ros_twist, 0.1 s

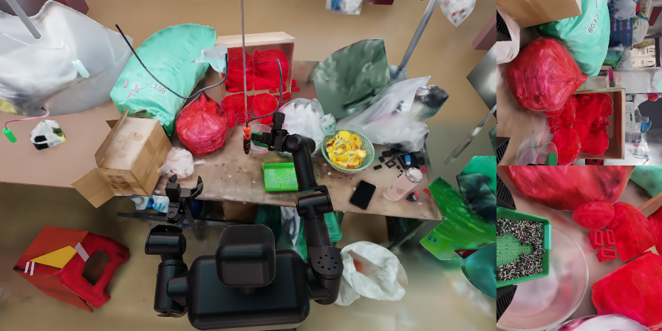R 713 -90 124, 57 38 -73, 1 -89 -45, 79. L 474 230 242, 96 -14 -25, -15 -99 0, 94. Camera -98 -15 1323, 48 -1 -88, -6 -100 -2

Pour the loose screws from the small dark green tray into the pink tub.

right_twist: {linear: {x: 0.027, y: 0.013, z: -0.023}, angular: {x: 0.49, y: 0.48, z: -0.76}}
right_gripper: {position: 0.037}
left_twist: {linear: {x: 0.000, y: 0.000, z: 0.000}, angular: {x: 0.00, y: 0.00, z: 0.00}}
left_gripper: {position: 0.094}
